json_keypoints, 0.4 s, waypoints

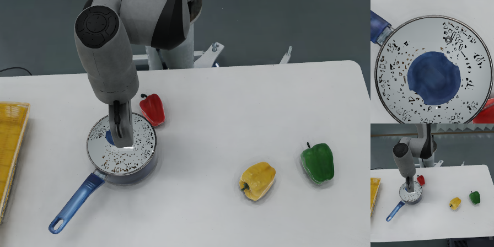R 546 -48 226, 0 0 -100, -99 -14 -1, 78. Camera 965 106 992, -46 -3 -89, -2 100 -2
{"arm": {"points": [545.3, -48.4, 346.2, 594.2, -40.9, 226.5, 497.5, -54.8, 226.0]}}

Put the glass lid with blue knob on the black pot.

{"done": true}
